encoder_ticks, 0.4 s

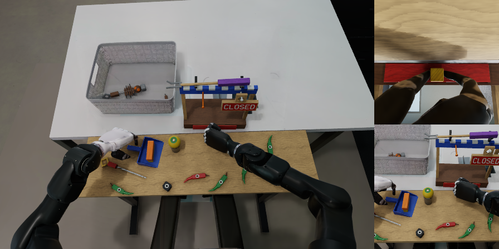R joints -49 -32 67 13 -103 -3 -1, 543 -100 19, 82 -6 -57, 7 100 0, 18, tips 2 93 166, 2 132 184, -10 96 122, -27 101 119, -48 106 117. L joints -37 44 -27 -7 30 10 -52, 460 204 71, -9 -18 -98, 88 -47 1, 43, tips -5 96 166, -3 155 173, 7 109 114, 24 112 115, 42 111 114. Camera 146 -12 862, 45 2 -89, -4 -100 -4
1495,1687,2815,2196,882,2017,2032,18,2,93,166,2,132,184,-10,96,122,-27,101,119,-48,106,117,1622,2549,1740,1971,2388,2166,1460,43,-5,96,166,-3,155,173,7,109,114,24,112,115,42,111,114

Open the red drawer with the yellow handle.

1495,1688,2815,2195,881,2017,2036,0,2,93,166,2,132,184,-10,96,122,-27,101,119,-48,106,117,1685,2613,1746,1931,2426,2153,1487,40,-5,96,166,-3,155,173,7,109,114,24,112,115,42,111,114
